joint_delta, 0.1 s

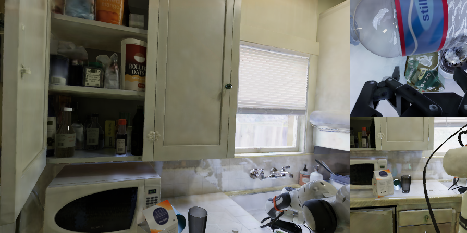R joints -42 82 -9 -47 15 144 17, 565 -599 31, 18 -18 -97, 93 36 10, 88. Camera 90 512 746, 84 -55 -1, -55 -84 4

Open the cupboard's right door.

R527322496293505521489499
